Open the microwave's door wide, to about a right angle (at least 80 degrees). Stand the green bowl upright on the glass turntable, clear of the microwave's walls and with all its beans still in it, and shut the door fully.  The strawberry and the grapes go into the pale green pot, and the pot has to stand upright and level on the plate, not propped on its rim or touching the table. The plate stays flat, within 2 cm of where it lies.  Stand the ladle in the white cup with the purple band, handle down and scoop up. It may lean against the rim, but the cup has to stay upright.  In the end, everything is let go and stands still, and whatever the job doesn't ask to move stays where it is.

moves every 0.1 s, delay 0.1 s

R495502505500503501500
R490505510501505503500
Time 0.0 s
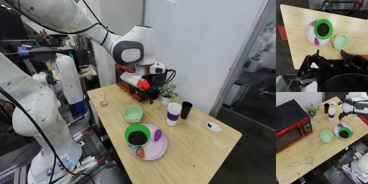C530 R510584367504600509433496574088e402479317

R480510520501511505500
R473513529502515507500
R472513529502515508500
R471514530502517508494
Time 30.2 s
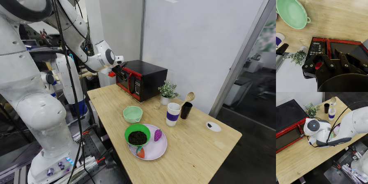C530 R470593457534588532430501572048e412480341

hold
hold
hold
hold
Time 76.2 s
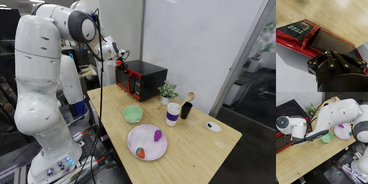C530 R468590492533592523414519547008e431493365

R504501495499504500500
R504501496499503500500
R503500497
R502500498
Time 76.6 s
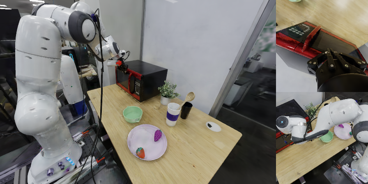C530 R469591491533592521416519550008e431494365

hold
hold
hold
hold
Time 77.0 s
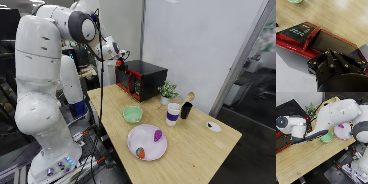C530 R469591490533592520416519551008e431493365

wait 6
R493499493
R486499487
R477500476
R467502464
R462504458
R468508450500500501511
R477512445500500501511
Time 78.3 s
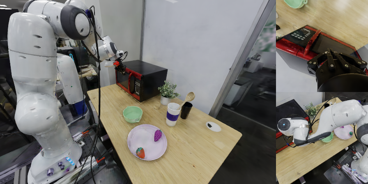C530 R465591485534592520416520551009e427490361

R486516441500500501509
R489514453
R491515453500499501509
R492516452500498501509
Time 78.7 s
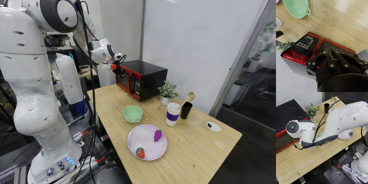C530 R463594473533592519417519553021e421485354

R494518447500497501507
R494514455500497500500
R498514453499497500508
R500514452499497501508
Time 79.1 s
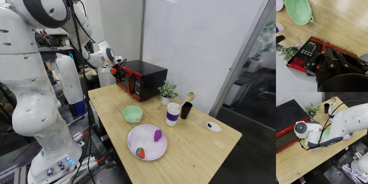C530 R464598462532593518417518553030e417483349

R503516448499497501506
R501512458499497501500
R504512458499497501505
R506512457499497501505
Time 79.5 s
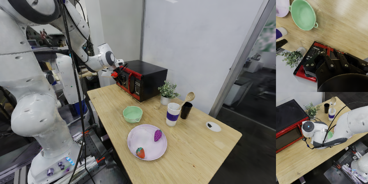C530 R467602451530594517417517553037e414481345

R511514453499497502505
R507512461499497501500
R509511461499497501500
R511511461499497502500
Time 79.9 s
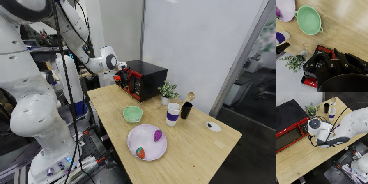C530 R473605441528595516417516553042e412481343

R516513457498498503500
R512510465499498502500
R513511464499497502507
R513512463499497502507
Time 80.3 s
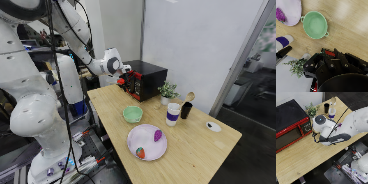C530 R479608431525596514417514554043e412480341

R517513459498497502505
R512510466499498502500
R513510466499498502500
R514511465499497502500
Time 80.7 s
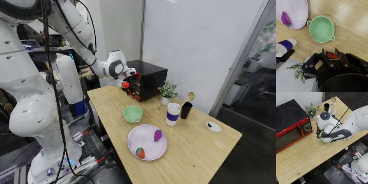C530 R486610422522597512417512554049e414480340

R517513461498497503500
R512512468498498502500
R513514467498498503506
R513516467498498503506
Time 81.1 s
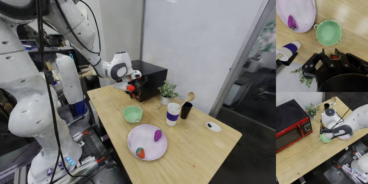C530 R494612413520597511417511554049e415480339

R517518462498498504505
R512516469498498504500
R513516469498497504500
R514516469497497504500
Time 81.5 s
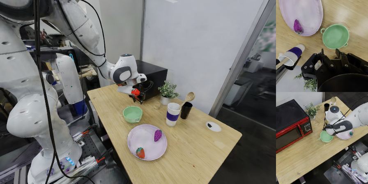C530 R500615403517598509417509555055e418480338

R519516466497498505500
R514514473498498505500
R516514473498498505507
R518515472497498505507
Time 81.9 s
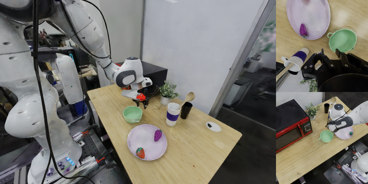C530 R507617393514599508417508555055e422481338

R521516468497498506505
R516514475498498505500
R517515474498498505500
R517516473498498506500
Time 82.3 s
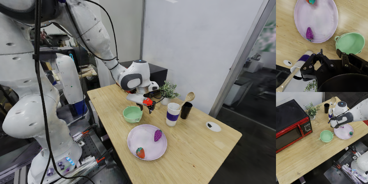C530 R514620384511599505417507555062e427482338

R520516469498498506500
R516514476498498506500
R517515475498498506507
R518515475498498506507
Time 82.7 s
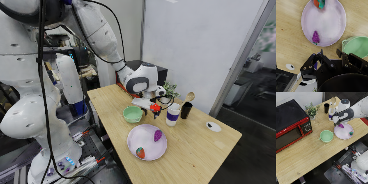C530 R521623375508600503417505556062e432484338

R521516472498498506505
R516514477499498505500
R514518480499498505500
R510520485500497505500
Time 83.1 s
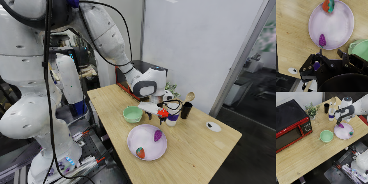C530 R528625366505600501417504556068e438486338

R508520488500497505500
R507519490500498504500e519511505
R505517492500498504500e516509505
R501516498500498503500
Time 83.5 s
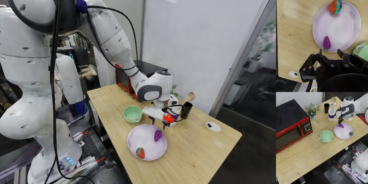C530 R532629360502600500417502556068e443489338

R497516503501497503500
R495516507501497503500
R494516507501497502500
R495516507
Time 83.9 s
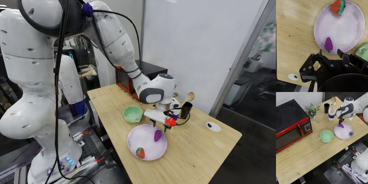C530 R533632359501600499417501556068e446490339

R495515506
R496512506
R497510506
R497508506
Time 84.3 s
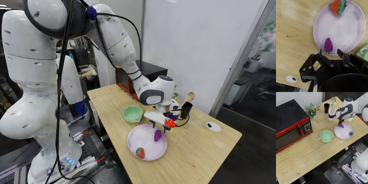C530 R533635359500600499417501556068e447491339

R497507507
R497506507
R497506506
R497506506
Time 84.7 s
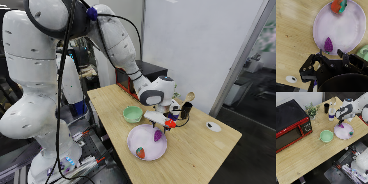C530 R533635359500600499417500555068e447491339

R497505504
R497503503
R497501502
R498499500
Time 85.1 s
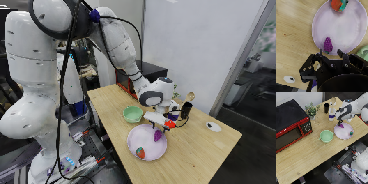C530 R532637360500600500416500554068e448492340

R498498499
R498498498
R498498498
R498498498
R498498498
R499498499
R499498499
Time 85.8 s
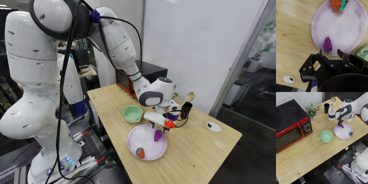C530 R532637360500600500416500554068e448492340

R499497500
R499498500
R499498500
R499503499
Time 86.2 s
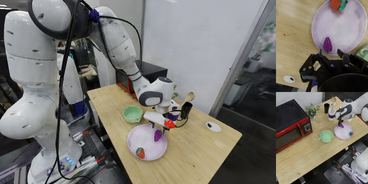C530 R532636360500600500416500554068e448492340

R500507499
R501517498500501500500
R502525498
R503529498
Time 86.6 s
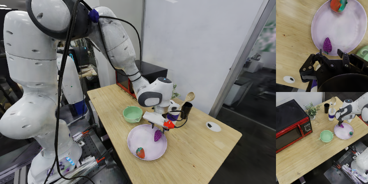C530 R531637360500600500416500555068e448492340

R504529499
R505523500
R506516501
R506511502500501500495
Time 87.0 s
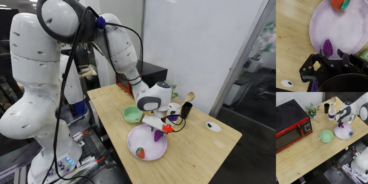C530 R531643359500600500416500555068e451494340

R507508502500501500495
R507507502500501500490
R507507502500501501494
R506508502500501501460
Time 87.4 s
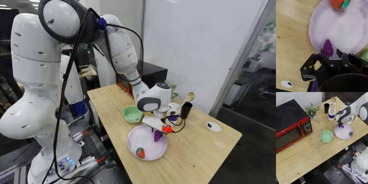C530 R531644359500600500417500555059e452495341

R507507502500501501460
R506506502500500500460
R504504501499500500460
R501498500499500501460
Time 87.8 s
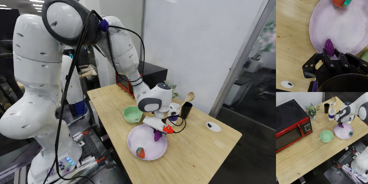C530 R532645359500600500417500556045e453496341

R500492500499500501460
R499476500
R497460499
R496454499
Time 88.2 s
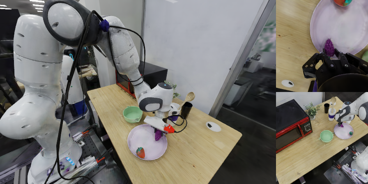C530 R534643360500600501417500556045e453495341

R494452497
R491463496
R490475494
R489485493
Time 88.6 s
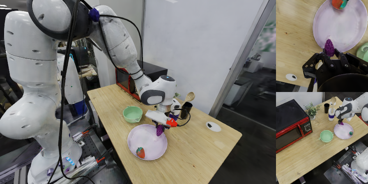C530 R535634361501600502417500555045e448492339

R489490493
R489491493
R489491493
R490491493
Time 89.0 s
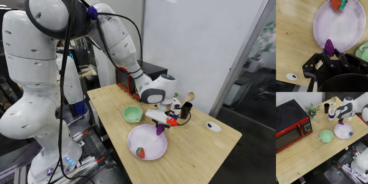C530 R535633361500600501417499555045e447491339

R492491496
R494494499
R496497501
R498500501
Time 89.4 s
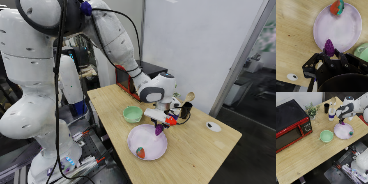C530 R532630359500600500417500556045e445490338

hold
R502502500
R503502500
R503502500
R503502501
R503502501
R503502501
R503502501
R503502501
R497499508
R492496516
R483492526
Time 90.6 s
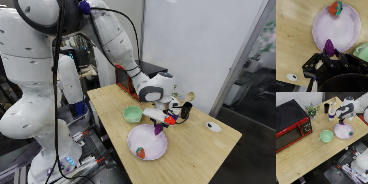C530 R531630360499600499417500556045e444489339

R476488534
R469485537
R472485527
R468485525
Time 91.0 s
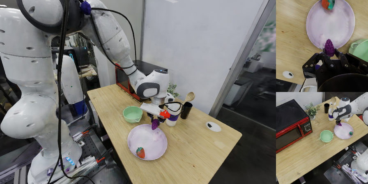C530 R527629370500600499417500555045e441488341

R466486525
R462486528
R467488522
R465490523
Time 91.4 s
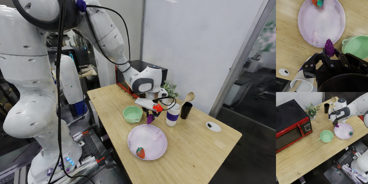C530 R520627379500600500417500555045e437487342

R463492523
R459494526
R465495520
R465496521
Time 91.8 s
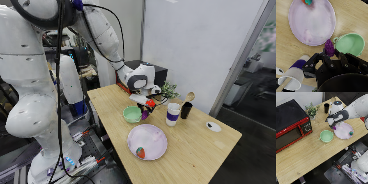C530 R511626388499600500417500555045e433485343

R464497521
R462498525
R468497520
R468499521
